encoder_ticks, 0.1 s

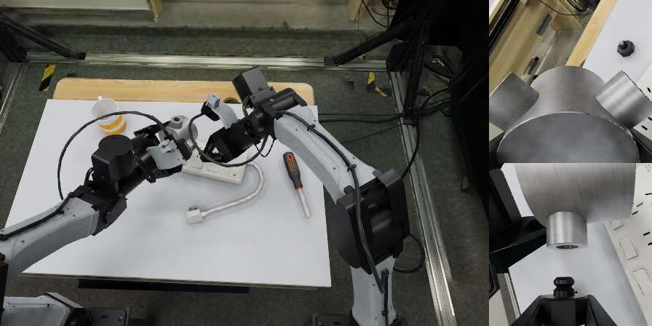R joints 31 122 107 -54 -44 -8, 355 38 156, -14 73 -67, 69 -42 -59, 27. L joints -23 87 39 27 7 47, 397 122 152, 81 -47 -36, -58 -49 -66, 72. Camera 15 -43 832, 43 0 -90, 3 -100 1
2398,3439,3267,1435,1548,1958,27,1788,3041,2488,2357,2125,2586,72

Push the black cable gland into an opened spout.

2398,3444,3275,1449,1555,1954,14,1788,3041,2488,2357,2125,2586,55
